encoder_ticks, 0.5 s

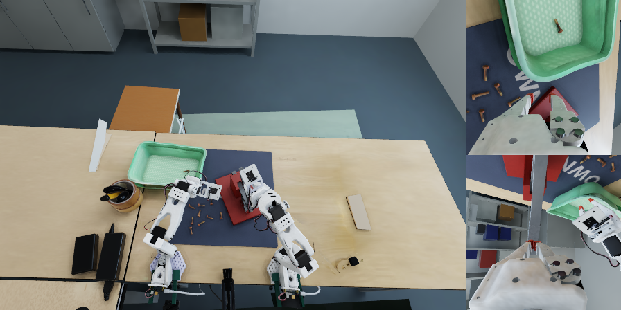R joints -38 -33 3 59 90, 200 -47 198, 72 45 -53, -54 84 -2, 0. L joints 18 -3 -1 67 8, 246 105 95, 42 -14 -90, 87 -23 44, 20. Camera -103 -3 871, 52 -1 -85, 2 -100 2
1612,1669,2086,2717,3078,0,2255,2013,2033,2811,2143,20

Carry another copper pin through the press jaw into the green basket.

1612,1669,2086,2717,3078,0,2399,1979,2095,2863,2040,20
